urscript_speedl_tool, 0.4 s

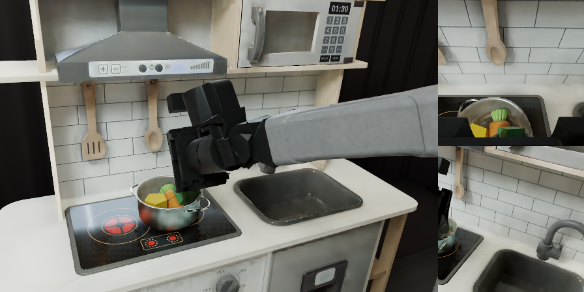R -37 333 592, -37 48 79, 90 -1 43, 34. Camera 402, 2 39 92, 100 -6 0

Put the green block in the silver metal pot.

speedl(in_tool([0.099, -0.006, -0.081, 0.02, -0.01, 0.03]), a=5)
rq_move(92)
